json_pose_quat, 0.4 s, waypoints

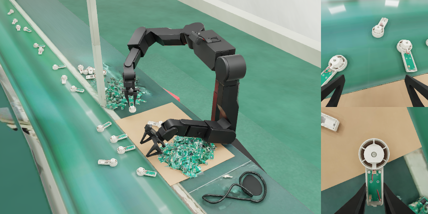R 404 -173 68, 5 34 -94, 98 -21 -2, 26. L 449 226 66, 80 -2 -60, -2 -100 1, 99. Camera 823 1487 1213, -28 -78 -56, -94 34 0
{"right": {"position": [0.404, -0.173, 0.068], "rotation": [0.115, -0.766, -0.619, -0.128], "gripper": 0.026}, "left": {"position": [0.449, 0.226, 0.066], "rotation": [0.008, 0.894, -0.004, 0.448], "gripper": 0.099}}

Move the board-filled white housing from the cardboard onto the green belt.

{"right": {"position": [0.518, -0.183, 0.071], "rotation": [0.080, -0.885, -0.431, -0.157], "gripper": 0.020}}
